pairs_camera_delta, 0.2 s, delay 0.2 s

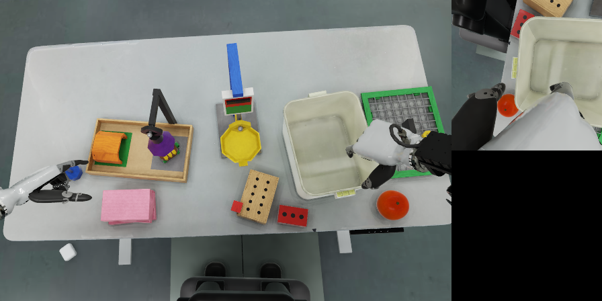R 293 39 743, -4 46 89, -26 -86 44, 60, tips 42 85 228, 50 164 224, 11 109 168, -6 123 161, -22 138 155. L -314 88 784, 86 17 49, -29 -62 73, 91, tips -66 62 229, -74 177 215, -16 105 170, 1 120 164, 17 134 159. Camera 869, -5 -29 -96

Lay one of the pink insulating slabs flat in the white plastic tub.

R: position x=+0 y=+0 z=+0 grip=-1 thumb thumb_x=+0 thumb_y=+0 thumb_z=+0 index index_x=+0 index_y=+0 index_z=+0 little little_x=+0 little_y=+0 little_z=+0 | L: position x=-2 y=+17 z=+19 rotation rx=+10.9 ry=-6.7 rz=+11.5 grip=+3 thumb thumb_x=+0 thumb_y=+0 thumb_z=+0 index index_x=+0 index_y=+0 index_z=+0 middle middle_x=+0 middle_y=+0 middle_z=+0
